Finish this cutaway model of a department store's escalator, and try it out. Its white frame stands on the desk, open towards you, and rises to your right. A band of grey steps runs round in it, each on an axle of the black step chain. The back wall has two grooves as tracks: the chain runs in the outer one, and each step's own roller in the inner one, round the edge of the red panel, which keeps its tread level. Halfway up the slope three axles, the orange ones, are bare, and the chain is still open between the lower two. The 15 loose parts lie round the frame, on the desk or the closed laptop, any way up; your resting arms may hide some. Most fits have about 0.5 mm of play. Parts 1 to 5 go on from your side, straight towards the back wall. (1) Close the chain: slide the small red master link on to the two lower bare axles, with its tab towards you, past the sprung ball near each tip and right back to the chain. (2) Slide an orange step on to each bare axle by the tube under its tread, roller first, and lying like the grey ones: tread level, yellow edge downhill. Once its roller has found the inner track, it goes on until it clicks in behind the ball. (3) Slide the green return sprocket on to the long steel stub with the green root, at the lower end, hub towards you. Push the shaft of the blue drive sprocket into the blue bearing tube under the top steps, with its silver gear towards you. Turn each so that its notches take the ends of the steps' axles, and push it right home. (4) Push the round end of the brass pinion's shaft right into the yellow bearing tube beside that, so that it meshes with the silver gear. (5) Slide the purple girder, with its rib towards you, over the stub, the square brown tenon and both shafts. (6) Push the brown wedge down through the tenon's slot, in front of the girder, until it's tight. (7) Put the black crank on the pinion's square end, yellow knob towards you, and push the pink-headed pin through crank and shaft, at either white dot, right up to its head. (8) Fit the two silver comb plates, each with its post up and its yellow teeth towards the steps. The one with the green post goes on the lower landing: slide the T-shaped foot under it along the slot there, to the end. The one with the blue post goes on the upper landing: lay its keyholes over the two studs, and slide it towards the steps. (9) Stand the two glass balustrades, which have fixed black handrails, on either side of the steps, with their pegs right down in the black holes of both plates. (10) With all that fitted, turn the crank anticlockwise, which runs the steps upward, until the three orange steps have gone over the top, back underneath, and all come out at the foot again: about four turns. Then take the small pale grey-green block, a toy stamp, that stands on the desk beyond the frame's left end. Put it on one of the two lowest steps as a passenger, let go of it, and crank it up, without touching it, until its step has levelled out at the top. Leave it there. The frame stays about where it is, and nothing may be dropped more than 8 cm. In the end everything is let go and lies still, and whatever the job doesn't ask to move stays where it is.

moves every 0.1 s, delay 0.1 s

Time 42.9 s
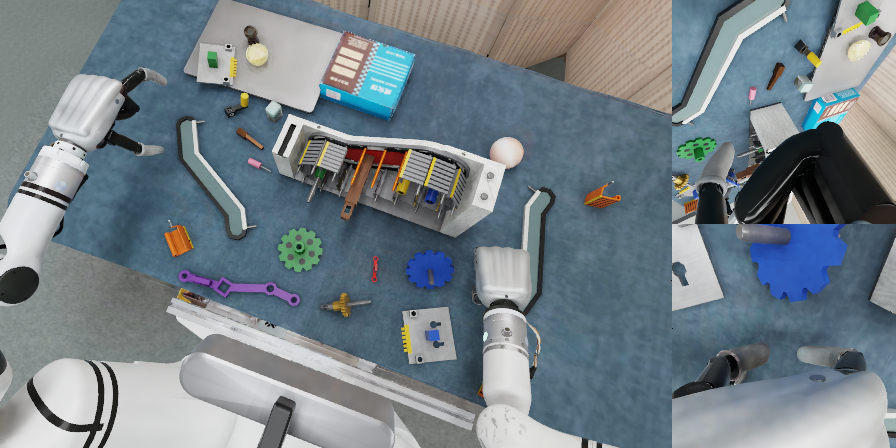C575 R565680271501600500514500599024e593596209 L428641332568569525514455588095e378573264

R499506499
R499505499
R499507500
R500508500
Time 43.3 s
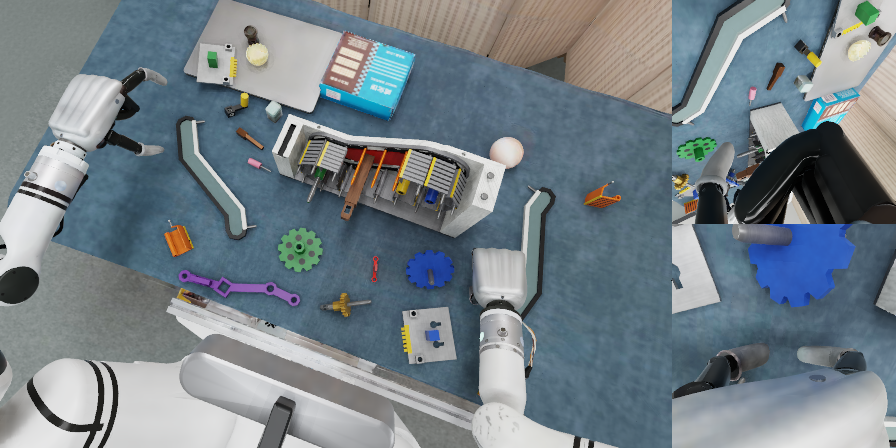C575 R565682271501600500514500599024e592598209 L428641332568569525514455588095e378573264

R499507500
R499504499
R499502499
hold
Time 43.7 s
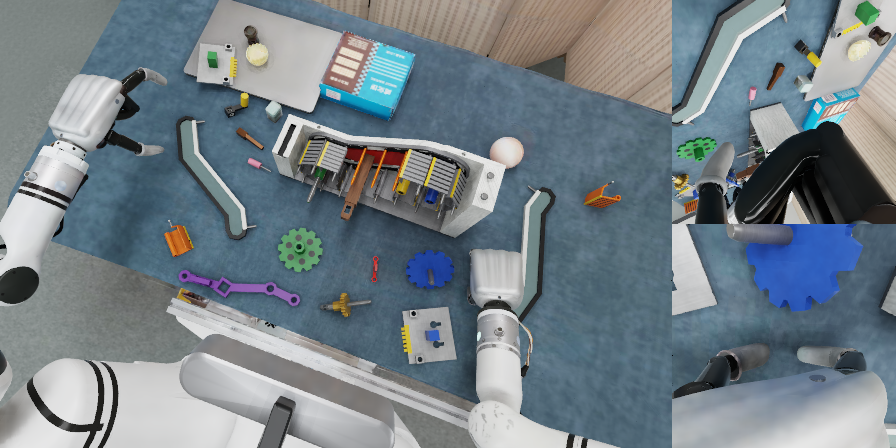C575 R565684271501600500514500599024e592599209 L428641332568569525514455588095e378573264

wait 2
R500501500
R500502500
R500503500
R500503500
R500503500
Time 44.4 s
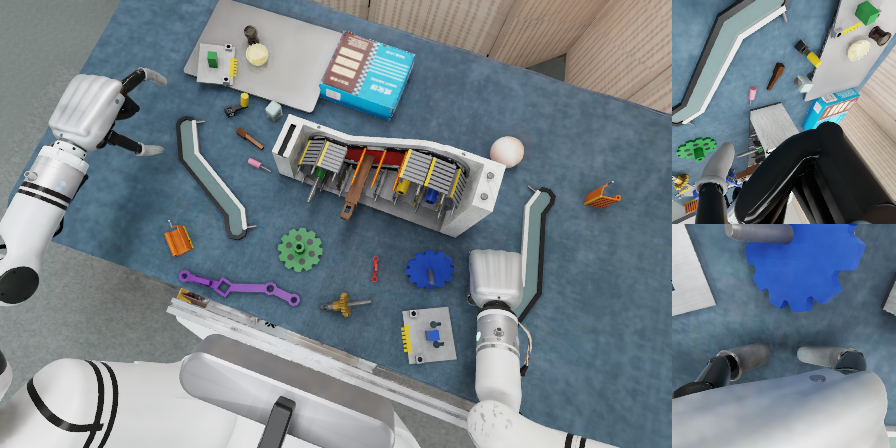C575 R565685271500600500514500599024e591599209 L428641332568569525514455588095e378573264

R500503500
R499502500
R500502500
R500503500
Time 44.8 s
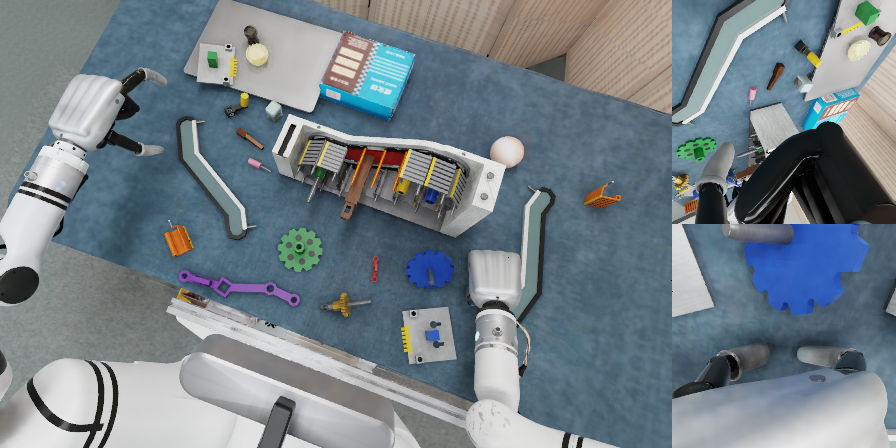C575 R565686271500600500514500599023e591600209 L428641332568569525514455588095e378573264

R500503500
R499502500
R500502500
R500503500
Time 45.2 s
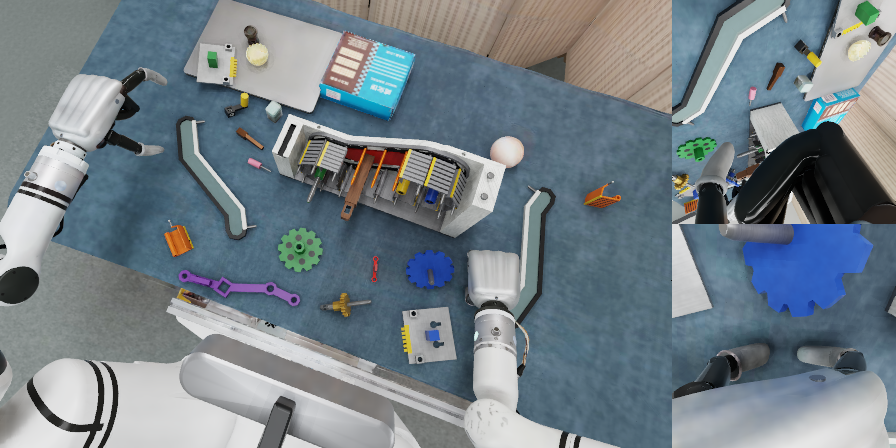C575 R565687271500600500514500599023e591600209 L428641332568569525514455588095e378573264

R500500500
hold
R500499499
hold
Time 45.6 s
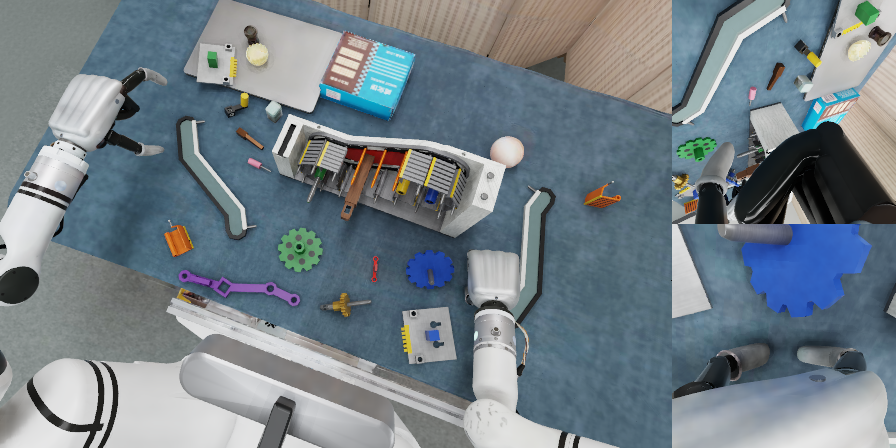C575 R565686271500600500514500599023e591600209 L428641332568569525514455588095e378573264

hold
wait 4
R500491501
R500481501
R496473501502495499500
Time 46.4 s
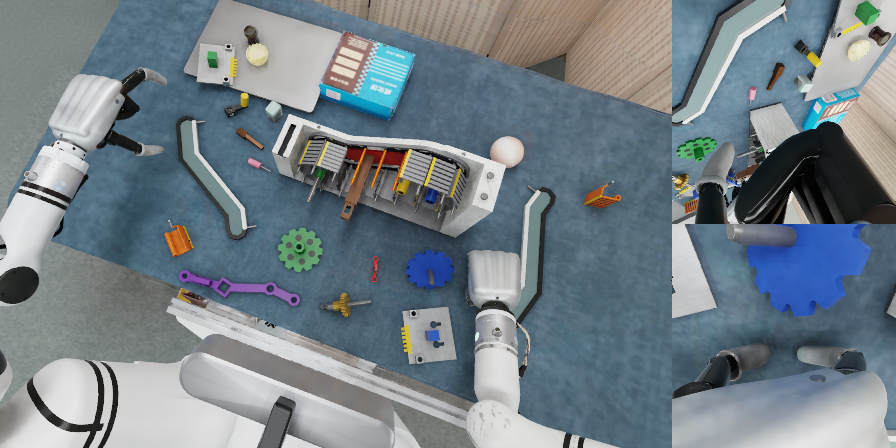C575 R565683271500600499513501599023e592598209 L428641332568569525514455588095e378573264

R491471501503490497500
R486476501503485496500
R483481501503483496500
R482486500503482495500
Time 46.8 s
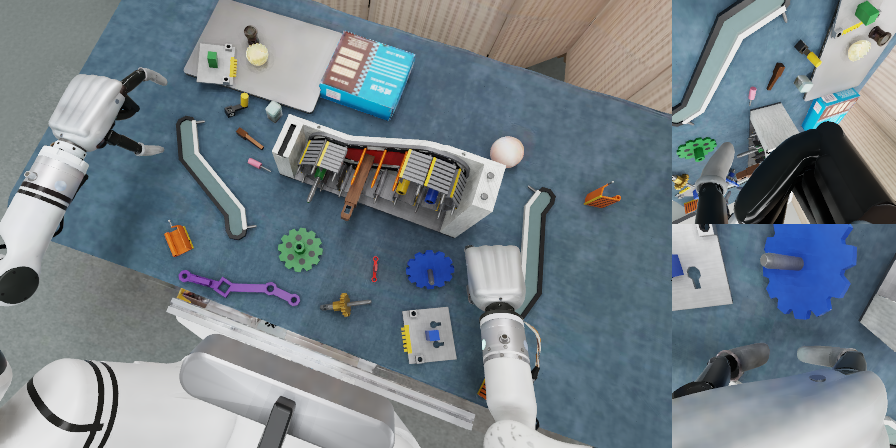C575 R560674271504600503498497600023e595592210 L428641332568569525514455588095e378573264

R481488501504482495500
R481491501503482496500
R481493500503482496500
R482495500503482495500
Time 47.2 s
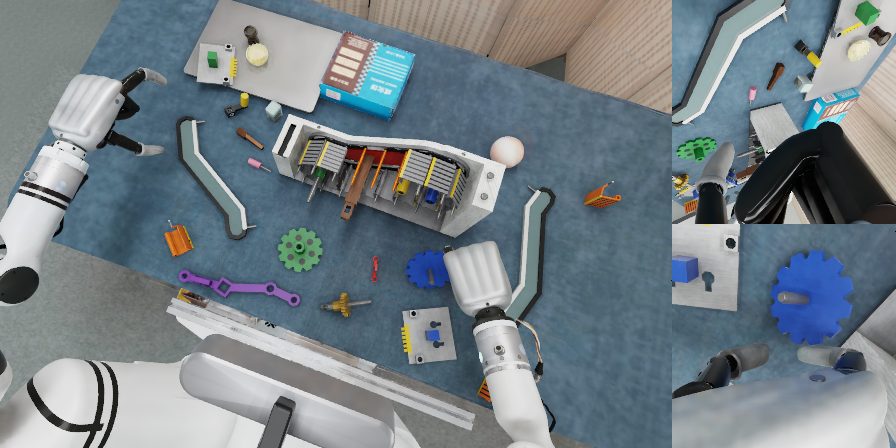C575 R552669271509599511469492595023e597586213 L428641332568569525514455588095e378573264

R482497500503481495500
R482498501504481495500
R483499501504482495500
R490500500502490497500
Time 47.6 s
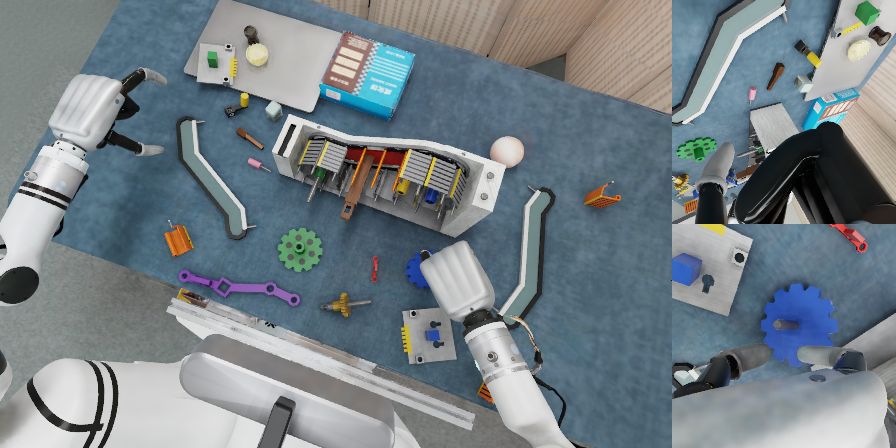C575 R544668271511598519445491583023e598583217 L428641332568569525514455588095e378573264

R491500501501491498500
R489500501502489497500
R489500501502488497500
R494501500501493498500
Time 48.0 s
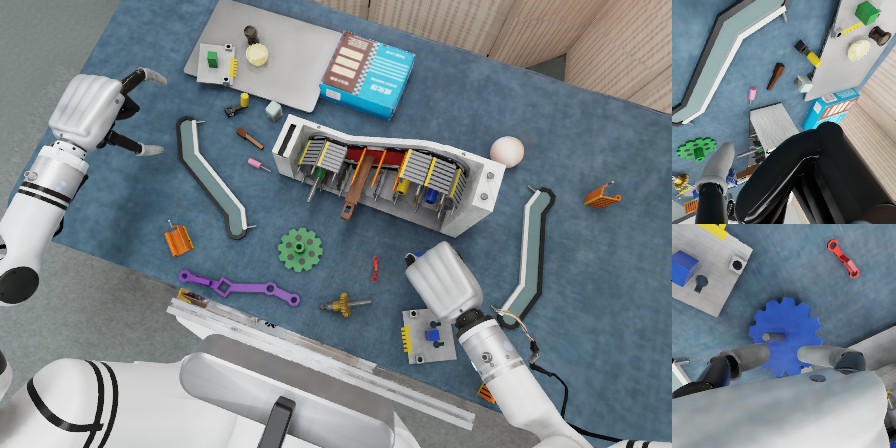C575 R540668271511597522433491574023e597581221 L428641332568569525514455588095e378573264

R496501500501495498500
R494501499501494498500
R492500500502492498500
R492500500502492499500
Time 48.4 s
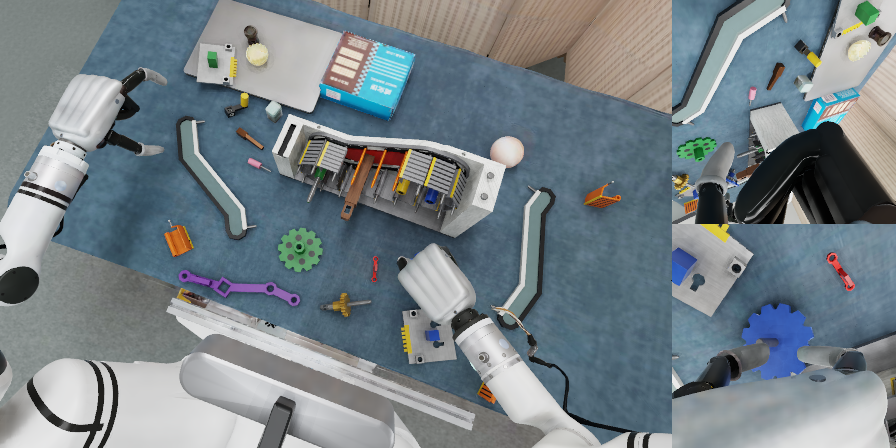C575 R537668271512596525427491568023e597580223 L428641332568569525514455588095e378573264

R493501500501493498500
R496501500501496498500
hold
hold
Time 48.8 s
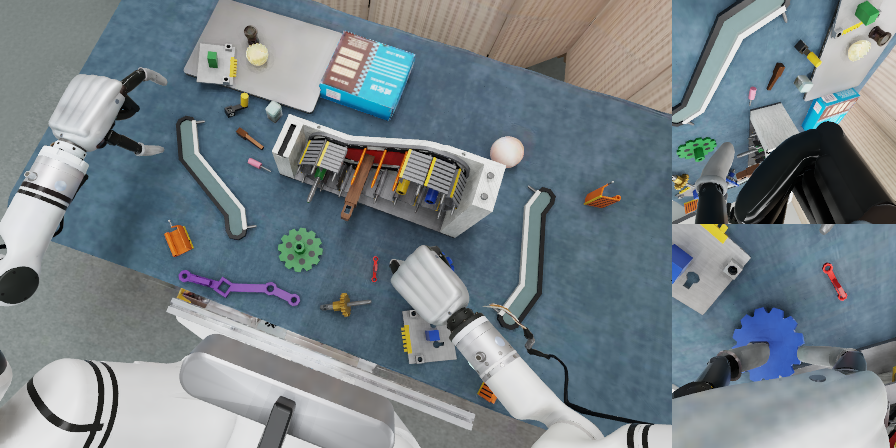C575 R536668271512595527423492563023e596580225 L428641332568569525514455588095e378573264

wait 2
R492501500501492499500
R485502500502484497500
R481503501503481495500
R482503501503482495500
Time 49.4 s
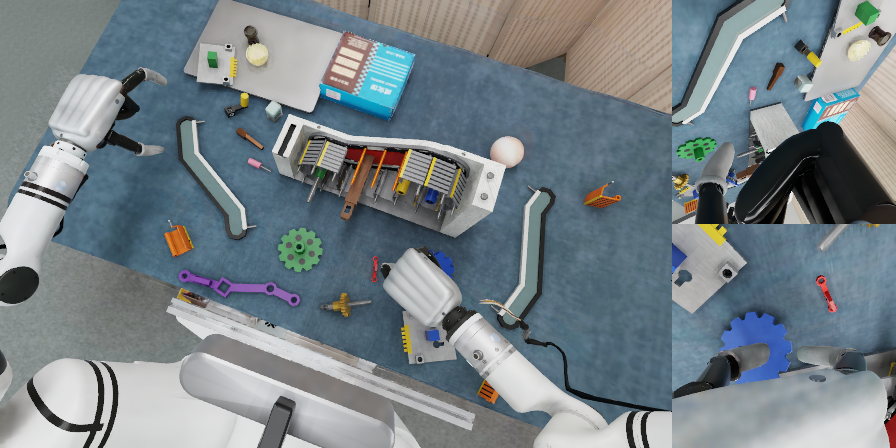C575 R531669271510594532413493548023e594578230 L428641332568569525514455588095e378573264

R481505501503482496500
R481506501504481495500
R481508501504481495500
R481510501503481496500
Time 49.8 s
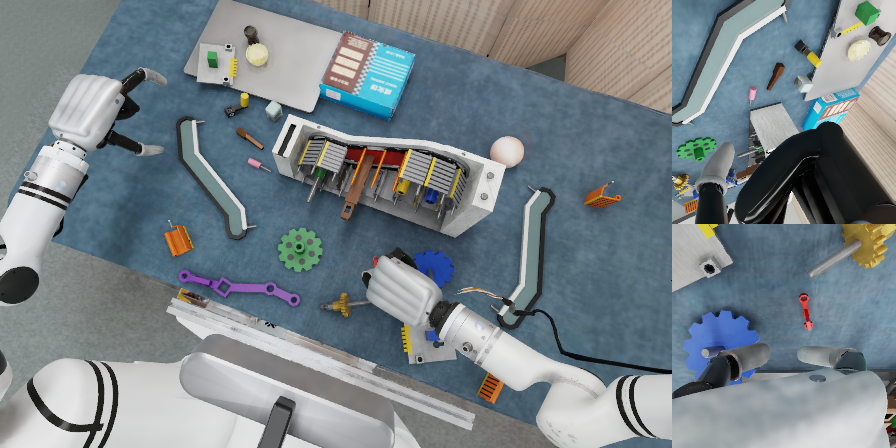C575 R523671271507592539403497524023e590578237 L428641332568569525514455588095e378573264

R486516505502486497500
R492518507502492497500
R495514505501495498500
R497511504
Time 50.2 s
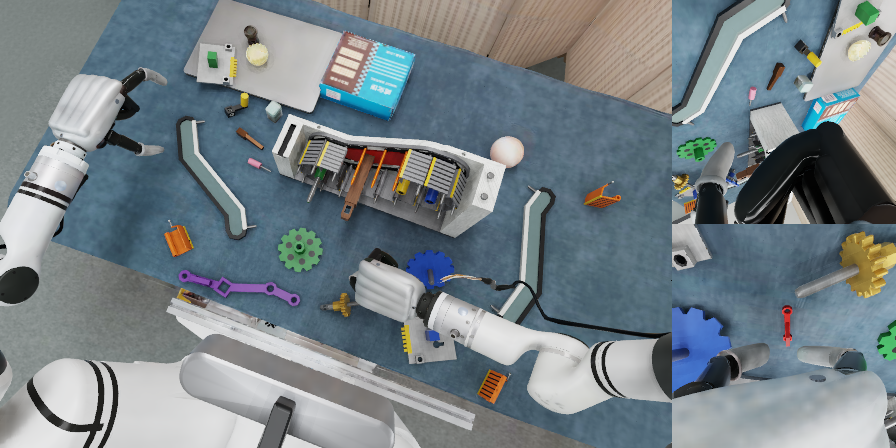C575 R519677273504591542400500510023e585581242 L428641332568569525514455588095e378573264

R499510505
R500509504
R499506502
R500506502
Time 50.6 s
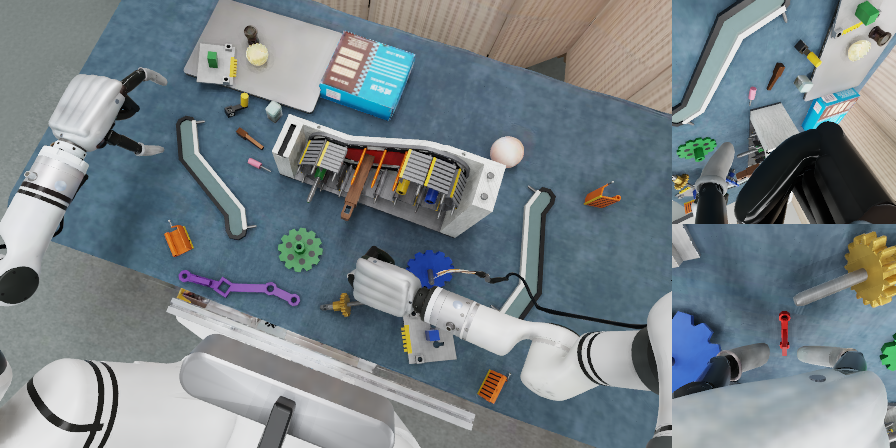C575 R519681275504590543400501509023e582584243 L428641332568569525514455588095e378573264

R500506502
R500507502
R500505501500500501490
R500503501500500501490
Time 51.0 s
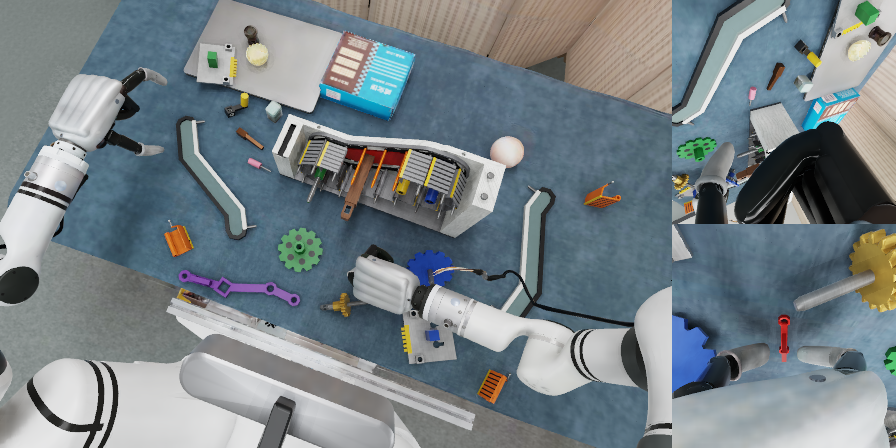C575 R519683276504590543400500509018e582585243 L428641332568569525514455588095e378573264

R500502501500500500493
R499502500
R500502500499500500493
R500501500500501500495
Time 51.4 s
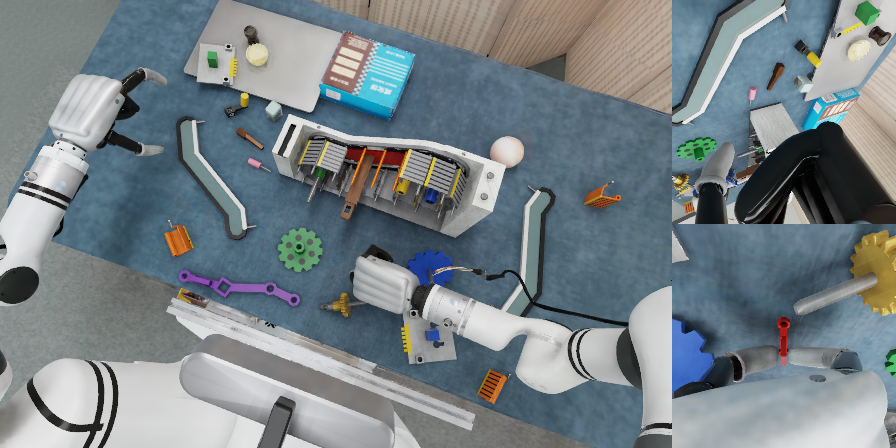C575 R519684276504591542400500509002e581586243 L428641332568569525514455588095e378573264

hold
hold
hold
hold
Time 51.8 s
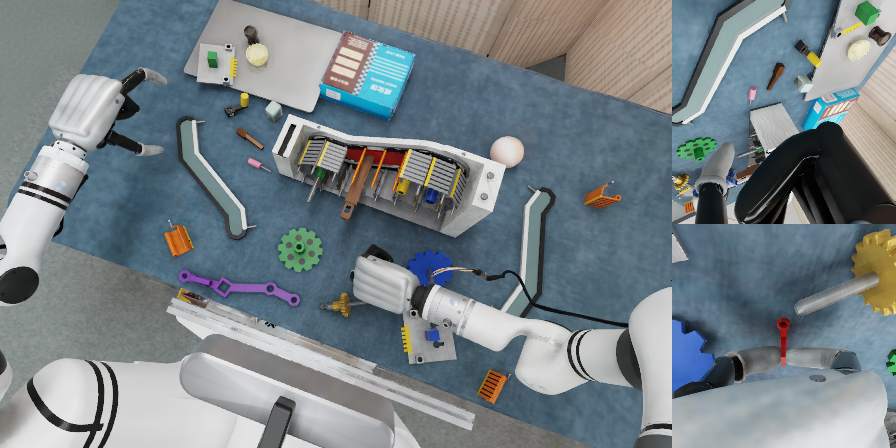C575 R519684276504590543400500509002e582585243 L428641332568569525514455588095e378573264

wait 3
R500490500
R500480500
R512470499499500500500
R523466495498501500500
R530474491495503500500
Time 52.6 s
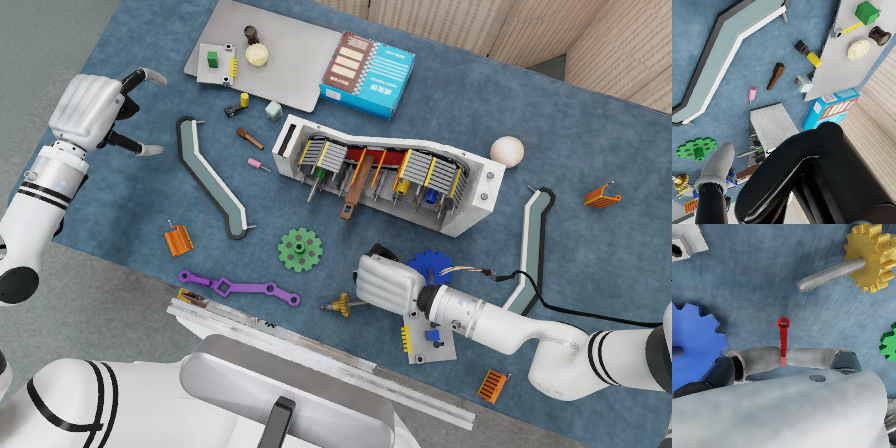C575 R523674274504592540401500510002e585577243 L428641332568569525514455588095e378573264

R531484487492504501500
R523492491495503501500
R511497492493505502500
R505502490487508503500
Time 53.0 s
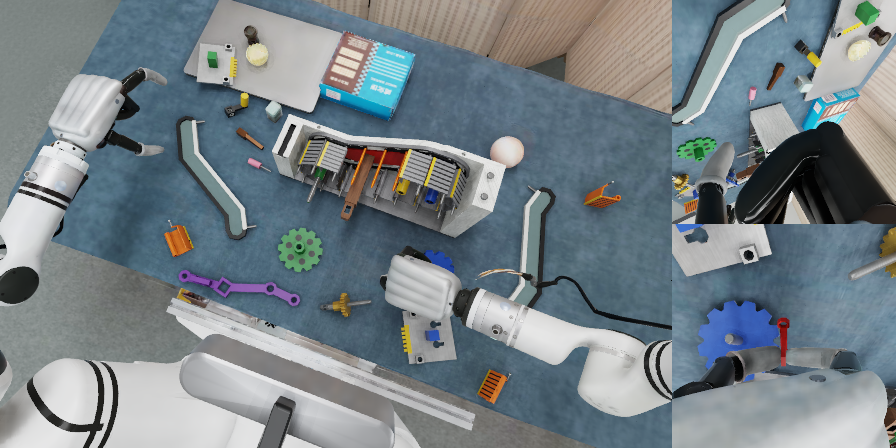C575 R532670270504596529401499517002e588569242 L428641332568569525514455588095e378573264

R503503490484510502500
R500503492485510502500
R498503492485510503500
R498503492485510503500
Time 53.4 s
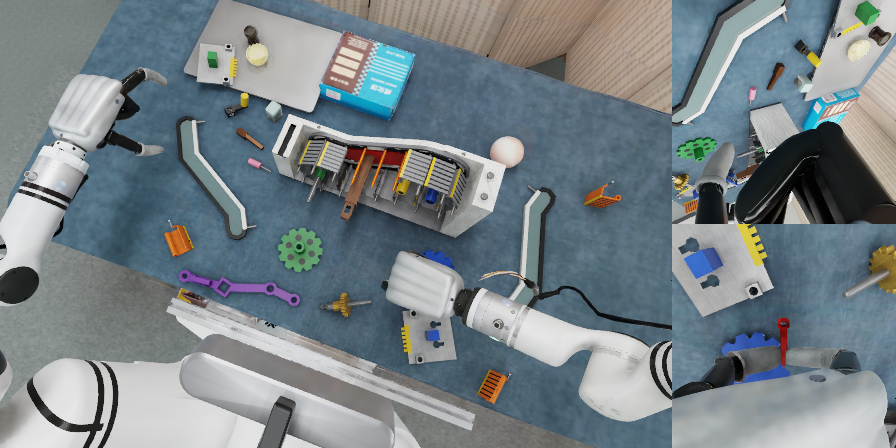C575 R532672265503600504405501532002e587566243 L428641332568569525514455588095e378573264

R497502492486511503500
R497501493486511503500
R498500497492507502500
R498500499494506501500
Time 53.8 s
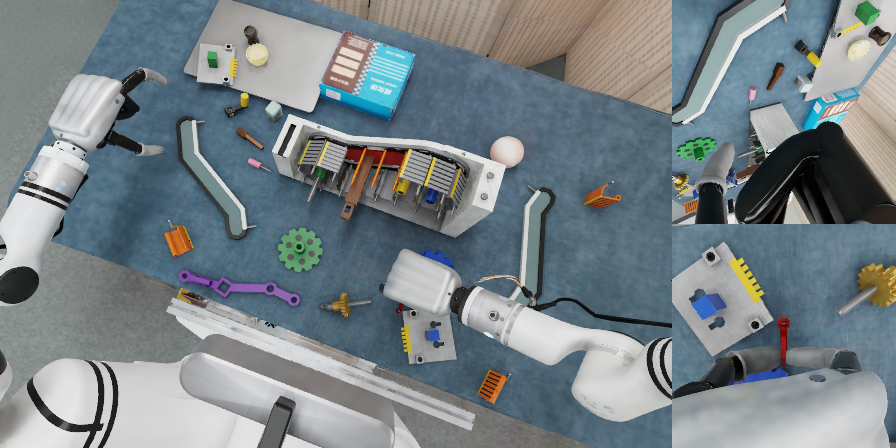C575 R530672262498599485410505544002e586564245 L428641332568569525514455588095e378573264

R496500496492508502500
R496499497492507502500
R496499498492507502500
R496499499491508502500
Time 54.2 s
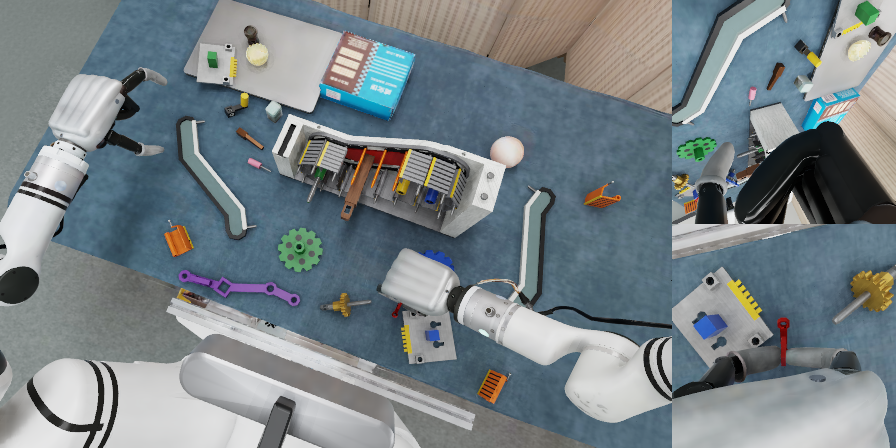C575 R529673260494596473416509553002e585563245 L428641332568569525514455588095e378573264

R496499498491509502500
R498499500496505501500
hold
R500499502
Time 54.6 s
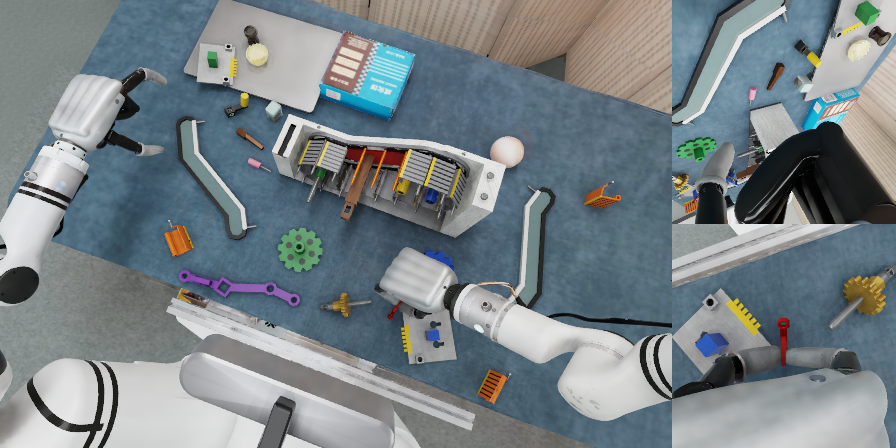C575 R527673258490594466420512558002e585562246 L428641332568569525514455588095e378573264

R500499502
R500499502
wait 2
R497499499495505502500
R493498497489511503500
R491498496487513503500
R490498496487514504500
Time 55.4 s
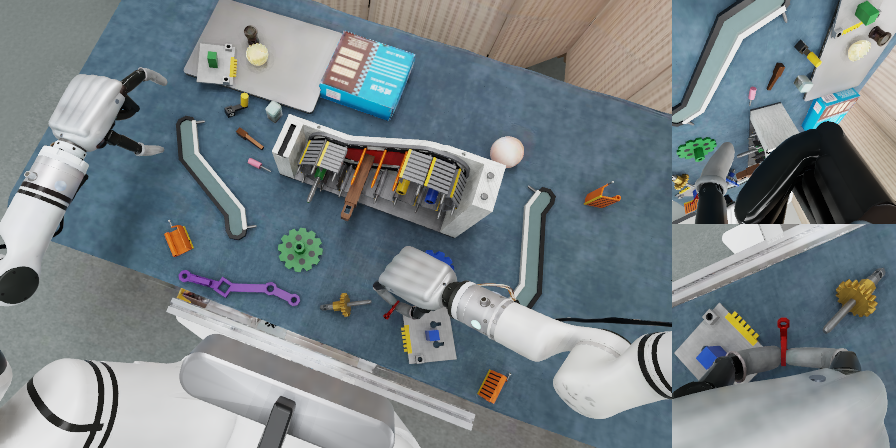C575 R525672258482588457427518566002e584561247 L428641332568569525514455588095e378573264

R491498497488514504500
R490498498488514504500
R490497499488515504500
R490497500488515504500
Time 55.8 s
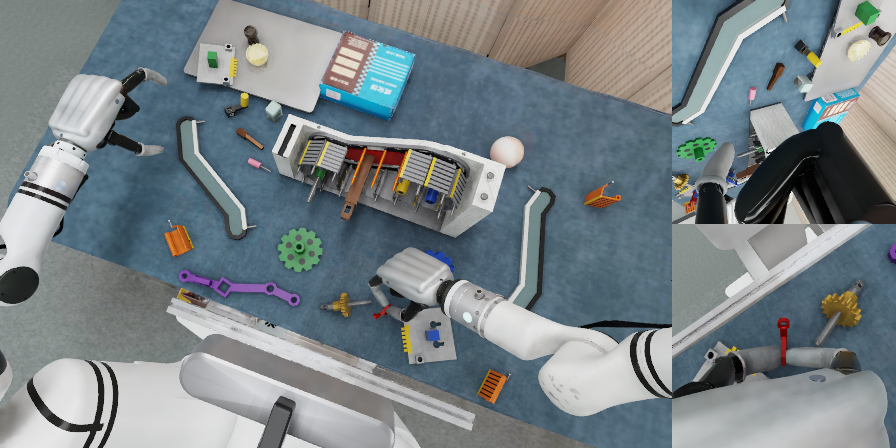C575 R521671257467578447442527577002e583561248 L428641332568569525514455588095e378573264

R489497500488515504500
R489497502489515503500
R488497502489515504500
R489497503489515504500
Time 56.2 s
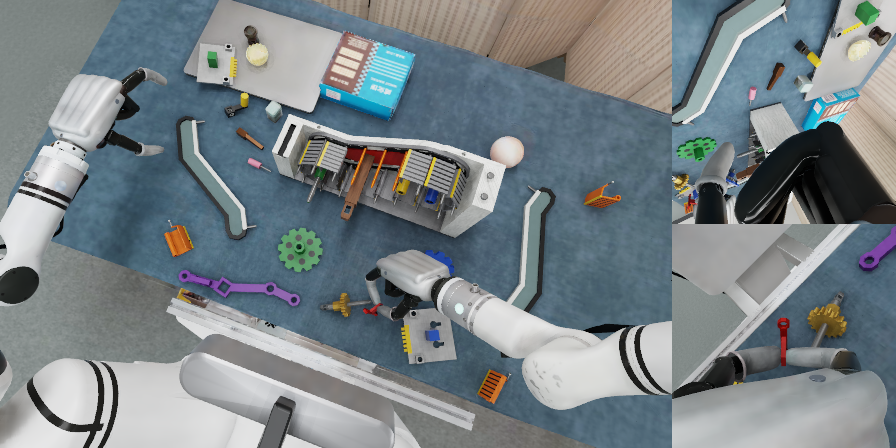C575 R517669258451567445458538583002e581560249 L428641332568569525514455588095e378573264

R490497503489516504500
R489497504490516504500
R490497505490516504500
R490497507490516504500
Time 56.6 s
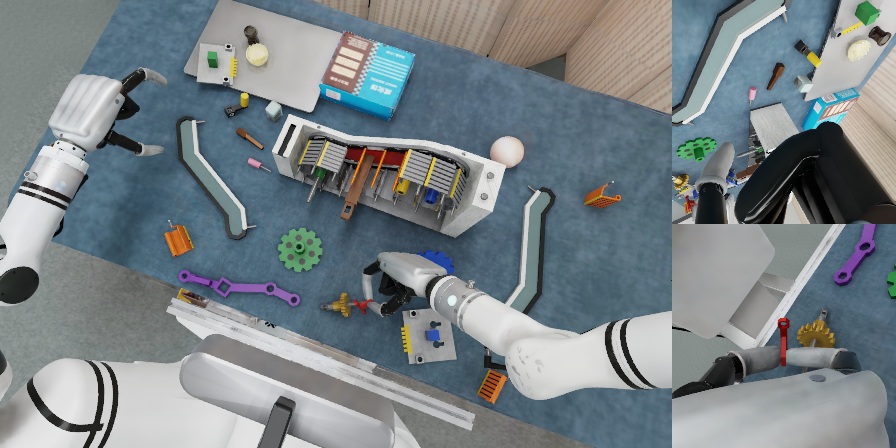C575 R513668260434556449476549584002e578559251 L428641332568569525514455588095e378573264

R491497507491516504500
R491497507491517504500
R492497508492517503500
R492497509492517503500
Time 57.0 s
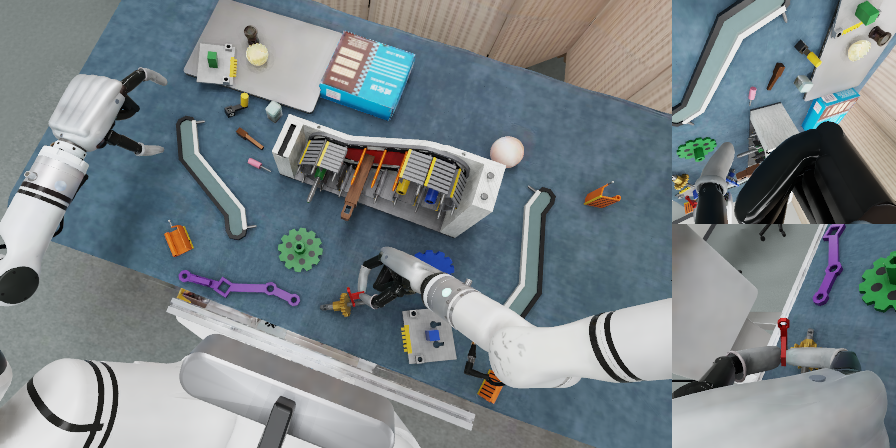C575 R510667264421547461495559581002e575559254 L428641332568569525514455588095e378573264

R493497510492517504500
R494498510493517504500
R495498510493518503500
R495498510493518503500
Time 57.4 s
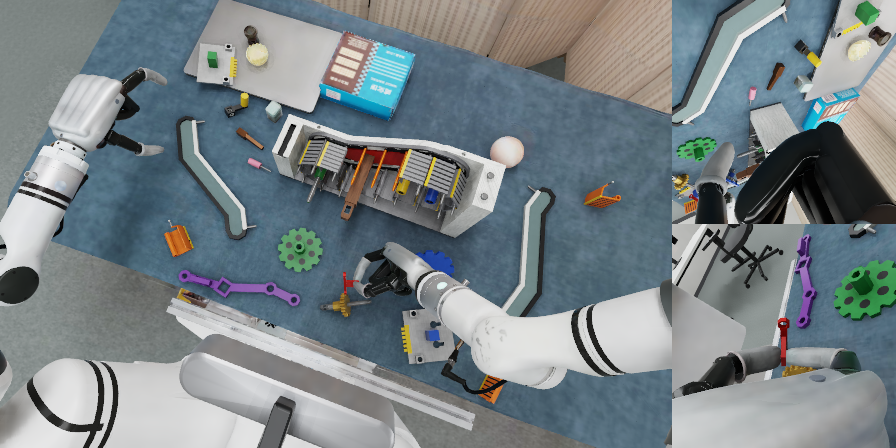C575 R508665268410539479512568573002e572558256 L428641332568569525514455588095e378573264

R496497512494517503500
R497498512495517503500
R498498511495518503500
R499498511495518503500
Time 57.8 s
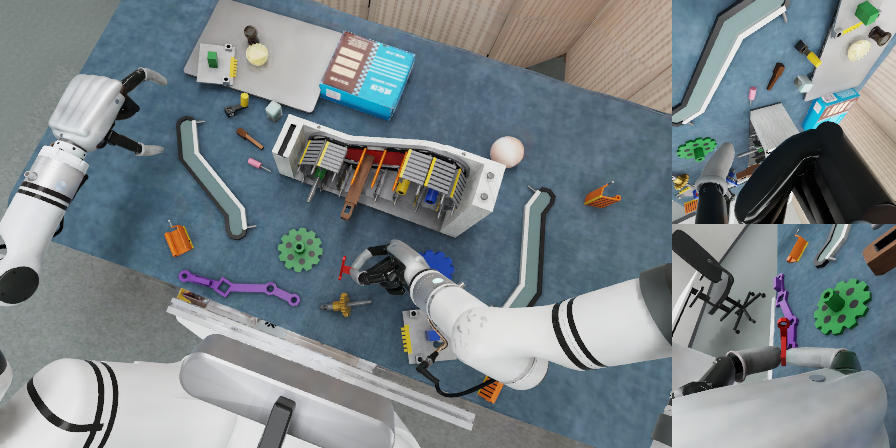C575 R507664274406534500527574562002e568558258 L428641332568569525514455588095e378573264

R500498511495518503500
R501498512495518503500
R502498511496519503500
R502498512497519503500
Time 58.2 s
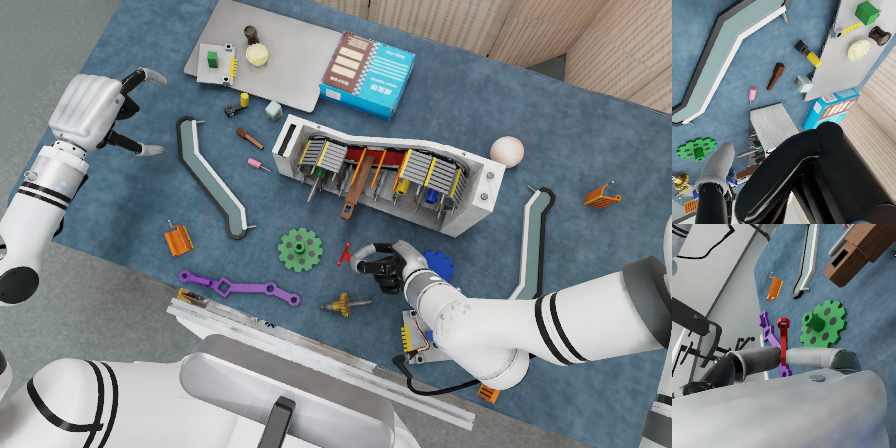C575 R507663279408531524539579547002e566558259 L428641332568569525514455588095e378573264

R503498510497518502500
R504498510497518502500
R505498511497519502500
R506498511498519503500
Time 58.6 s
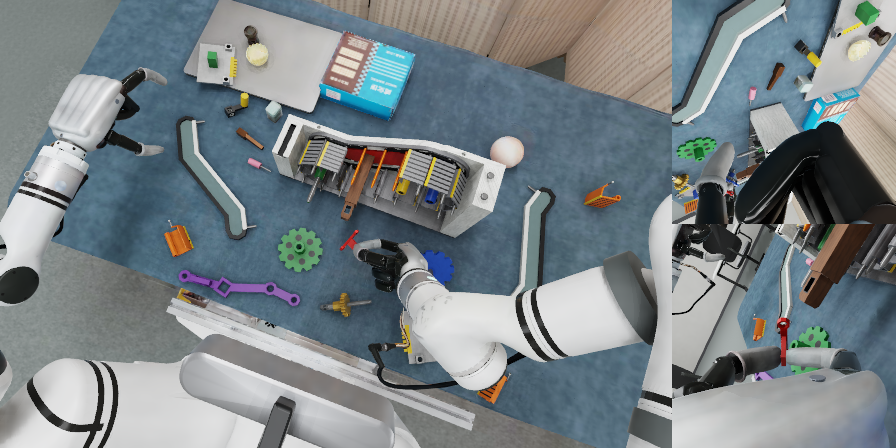C575 R509662284417530548547582531002e563560260 L428641332568569525514455588095e378573264

R507497510499519502500
R508497509498519502500
R507497509499518502500
R508496509500519502500
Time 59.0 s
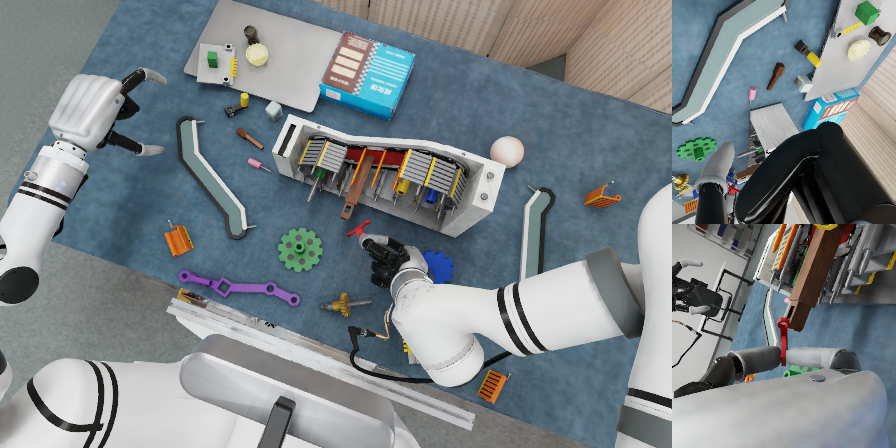C575 R513661288433528569551584516002e561561261 L428641332568569525514455588095e378573264

R508496506500519501500
R508495506500518501500
R508495506500518501500
R508495506501519501500
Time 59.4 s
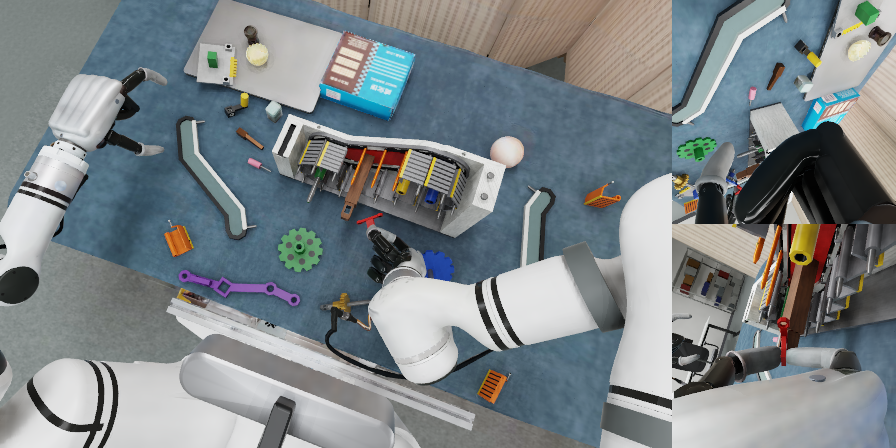C575 R517659291454527585552585501002e558564262 L428641332568569525514455588095e378573264

R507494504501519501500
R507494503501518501500
R505493503502519501500
R502493503503519500500
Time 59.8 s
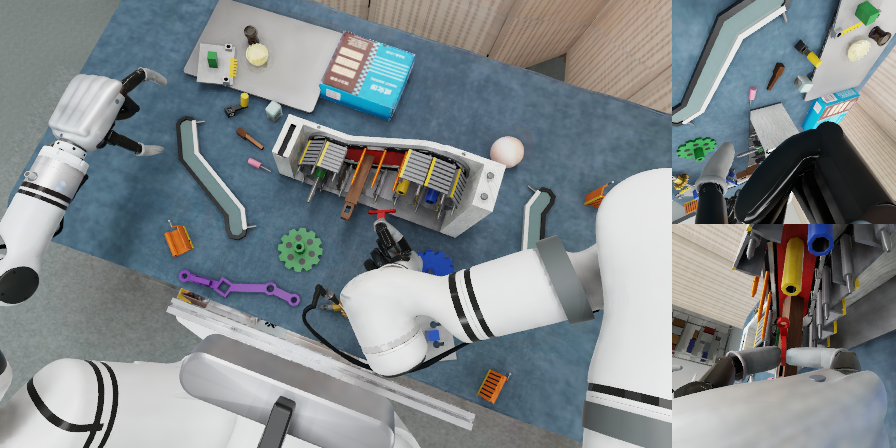C575 R520656293480524595549587489002e553566263 L428641332568569525514455588095e378573264

R489493507502514500500
R480495509501509500500
R482496507501506501500
R486499505
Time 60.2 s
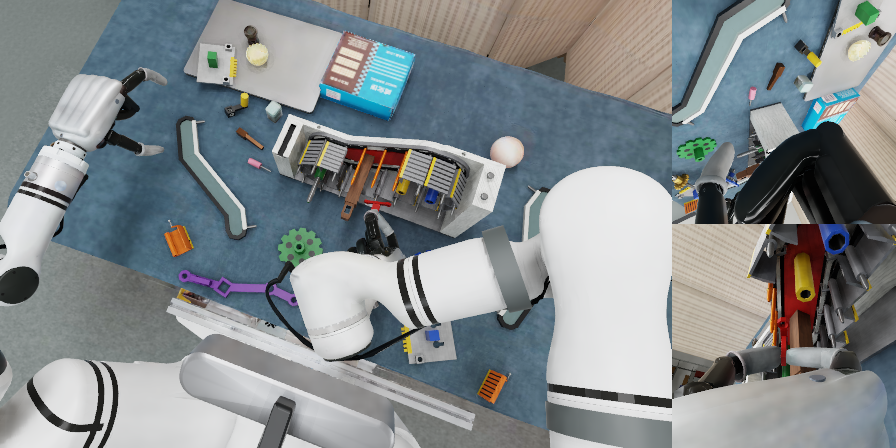C575 R515653296495521598546587483002e544568265 L428641332568569525514455588095e378573264

R488499506500502500500
R488499505
R490500503
R492500503500501500500
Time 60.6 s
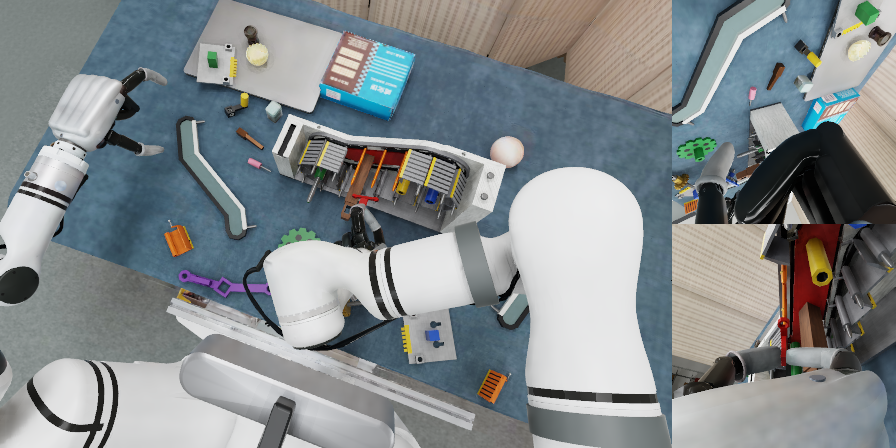C575 R510653298497521598545587482002e540569265 L428641332568569525514455588095e378573264

R495502504
R497504505
R499505505
R499505504
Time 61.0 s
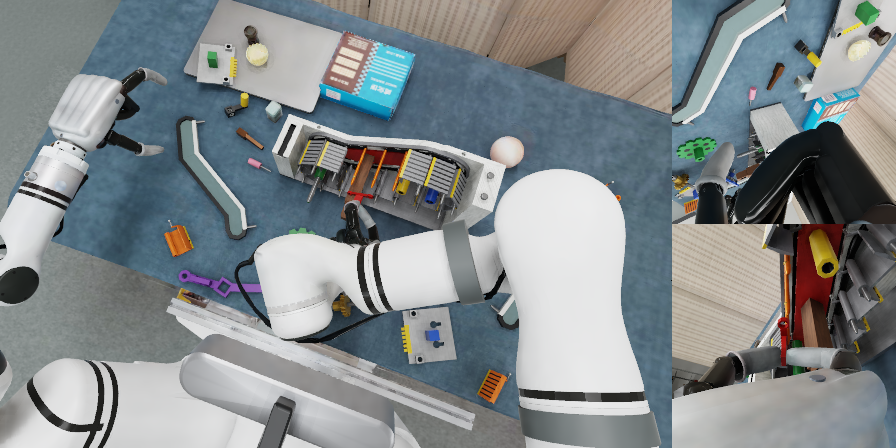C575 R509654300498521598545587482002e538569265 L428641332568569525514455588095e378573264

R500503502
hold
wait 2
R501501502
R501501504
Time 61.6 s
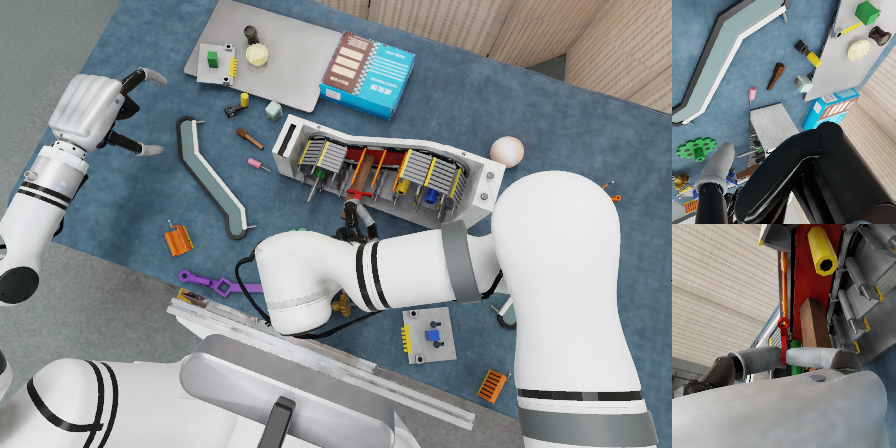C575 R509654300498521598545587482002e538570265 L428641332568569525514455588095e378573264

R501500505
R501500504
R502500504
R502500505
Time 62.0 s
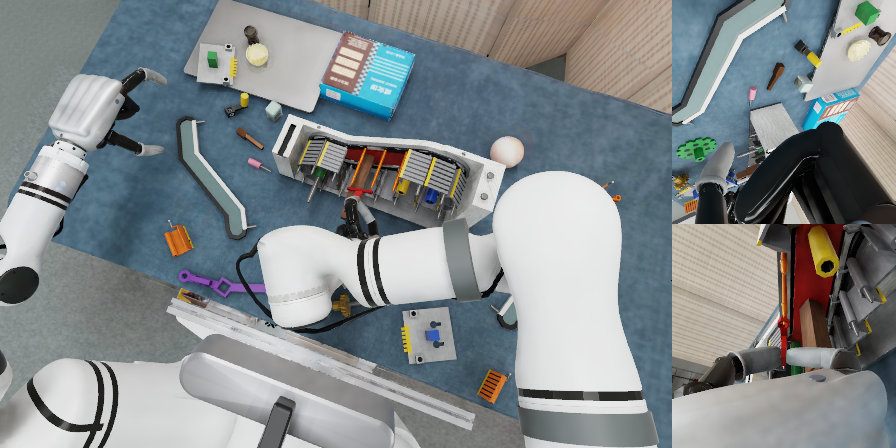C575 R509655302497521598546587482002e539570265 L428641332568569525514455588095e378573264

R502500504
R502499503
R502499503
R502500504
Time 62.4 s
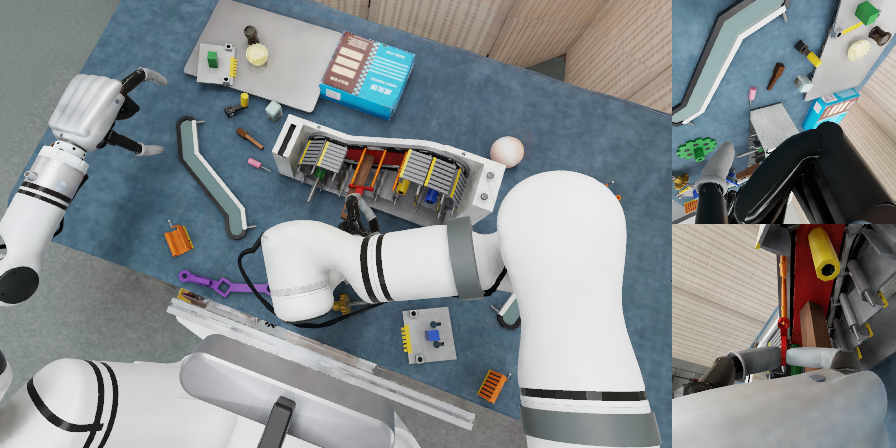C575 R510655303498521598546587482002e539570265 L428641332568569525514455588095e378573264

R501500504
R502500503
R501499502
hold
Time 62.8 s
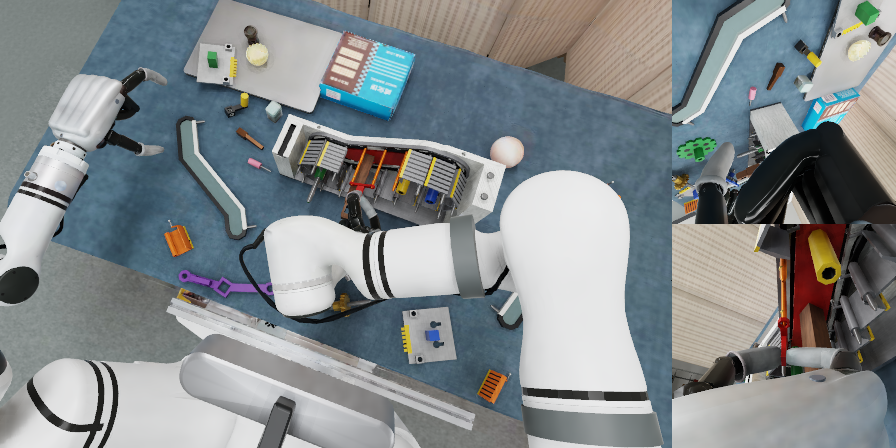C575 R510655304498521598545587482002e540570265 L428641332568569525514455588095e378573264

hold
hold
R501500502
R501500503
R503500505
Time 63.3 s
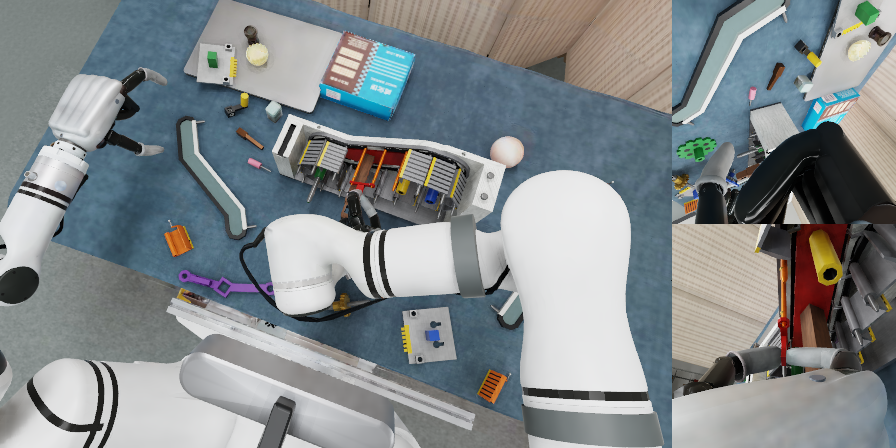C575 R510655304498521598545587482002e540570265 L428641332568569525514455588095e378573264

R503500506
R503500505
R503500505
R503500506
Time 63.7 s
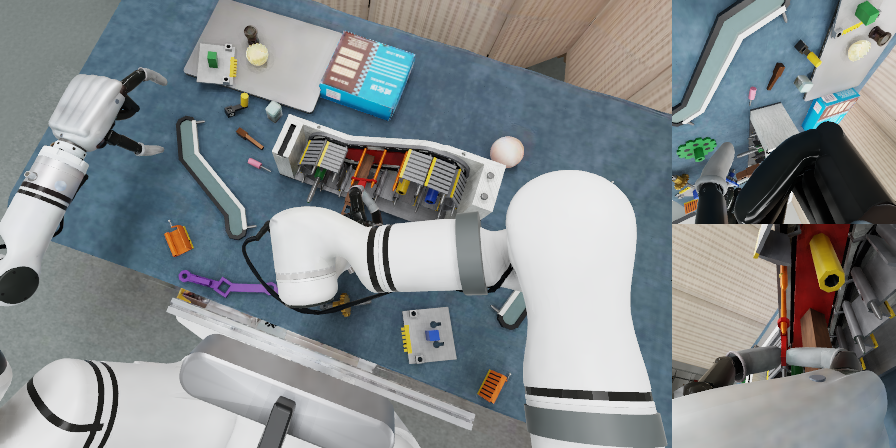C575 R511655307497521598545587482002e541570265 L428641332568569525514455588095e378573264

R503500506
R503500506
R503500506
R502500505
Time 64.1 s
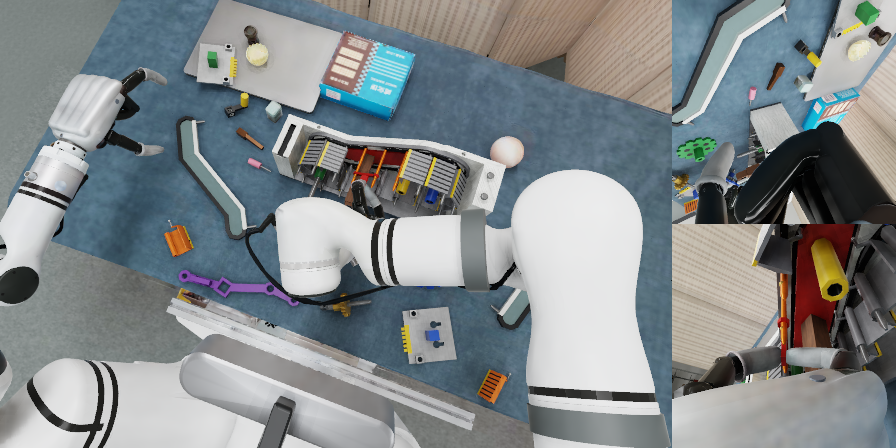C575 R512655309497521598546587482002e542570265 L428641332568569525514455588095e378573264

R502500505
R503500506
R502500505
R502500505
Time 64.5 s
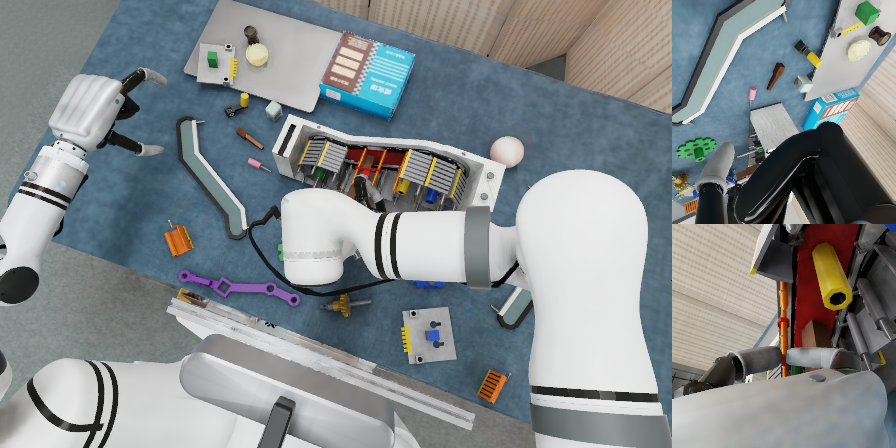C575 R513655311498521598545587482002e542570265 L428641332568569525514455588095e378573264

R503500506
R503500505
R502500505
R503500506
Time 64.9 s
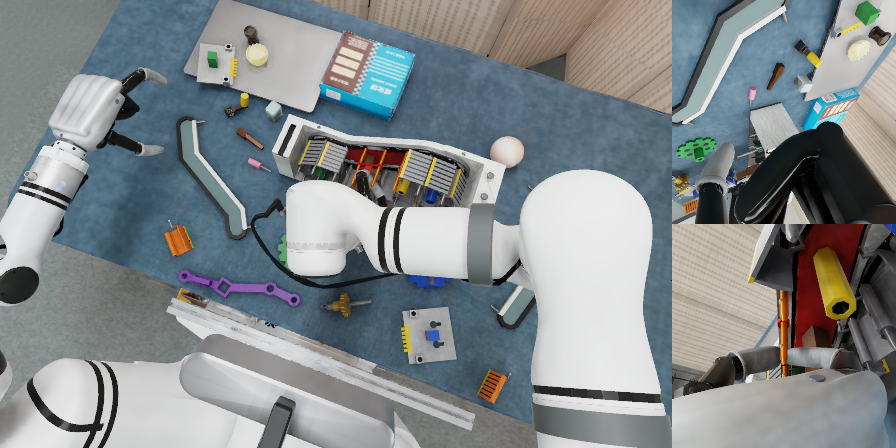C575 R513655313498521598546587482002e543570265 L428641332568569525514455588095e378573264

R503500505
R502500505
R503500506
R503500505
